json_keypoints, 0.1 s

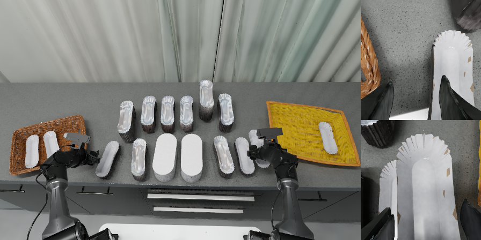R 328 -322 123, 59 5 -81, 7 -100 -1, 63. L 316 364 117, 58 -9 -81, -19 -98 -3, 46. Camera -106 -21 986, 56 2 -83, 0 -100 -2
{"right": {"points": [257.8, -327.7, 220.3, 325.3, -280.9, 123.5, 331.0, -363.8, 123.0]}, "left": {"points": [245.8, 375.4, 214.0, 309.7, 332.2, 116.3, 322.4, 396.5, 118.2]}}

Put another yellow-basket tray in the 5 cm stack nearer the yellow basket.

{"right": {"points": [261.6, -326.3, 209.2, 328.3, -284.2, 110.8, 332.7, -361.7, 111.2]}, "left": {"points": [249.0, 371.1, 206.2, 310.5, 325.5, 108.3, 324.1, 388.8, 108.8]}}
